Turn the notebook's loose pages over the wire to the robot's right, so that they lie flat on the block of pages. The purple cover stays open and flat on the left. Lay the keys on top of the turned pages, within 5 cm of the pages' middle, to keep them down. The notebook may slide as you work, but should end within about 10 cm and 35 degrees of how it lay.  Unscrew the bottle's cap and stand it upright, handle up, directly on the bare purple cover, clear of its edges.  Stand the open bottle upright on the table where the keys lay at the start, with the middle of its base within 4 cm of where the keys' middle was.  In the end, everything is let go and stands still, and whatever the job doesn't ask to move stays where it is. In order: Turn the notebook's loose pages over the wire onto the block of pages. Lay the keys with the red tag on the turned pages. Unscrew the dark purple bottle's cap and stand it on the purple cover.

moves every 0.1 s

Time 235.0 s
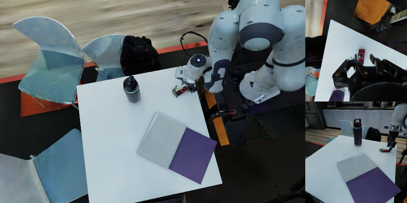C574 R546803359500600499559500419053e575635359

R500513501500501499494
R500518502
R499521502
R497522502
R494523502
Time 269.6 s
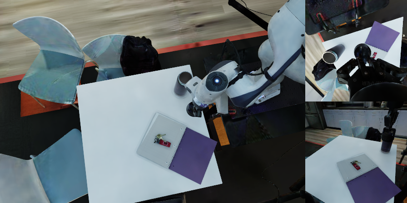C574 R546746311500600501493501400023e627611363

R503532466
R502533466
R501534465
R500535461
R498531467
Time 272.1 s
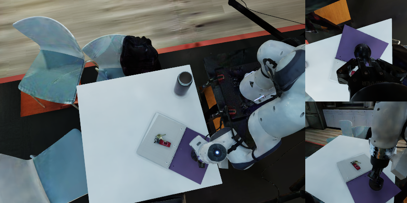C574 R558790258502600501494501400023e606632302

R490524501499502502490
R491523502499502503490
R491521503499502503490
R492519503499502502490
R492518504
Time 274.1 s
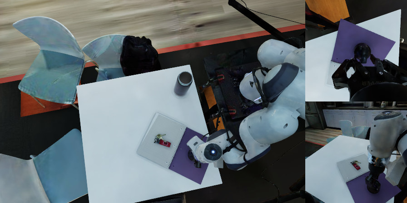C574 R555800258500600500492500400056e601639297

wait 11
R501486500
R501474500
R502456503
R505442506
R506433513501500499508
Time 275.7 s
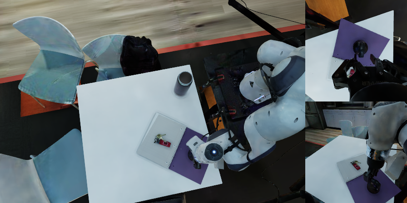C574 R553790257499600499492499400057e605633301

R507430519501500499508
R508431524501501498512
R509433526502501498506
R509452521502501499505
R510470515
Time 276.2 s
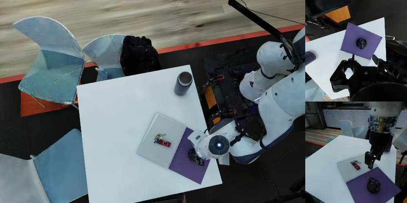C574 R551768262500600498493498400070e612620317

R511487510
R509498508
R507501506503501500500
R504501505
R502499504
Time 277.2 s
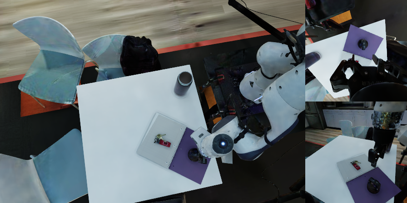C574 R554766264500600500492500400070e614618320

hold
hold
hold
hold
hold
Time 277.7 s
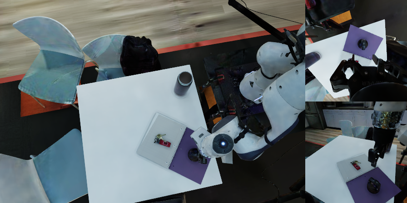C574 R554766264500600500492500400070e614618321

hold
hold
hold
hold
hold
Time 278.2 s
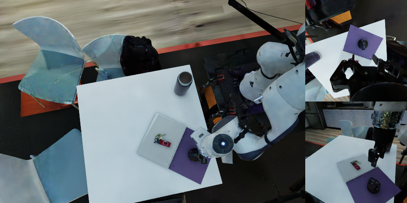C574 R554766264500600500492500400070e614618321

hold
hold
hold
hold
hold
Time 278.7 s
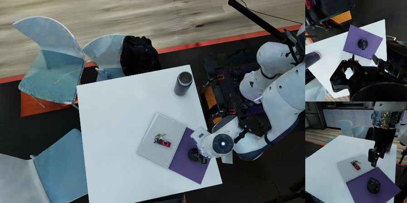C574 R554766264500600500492500400070e614618321

done
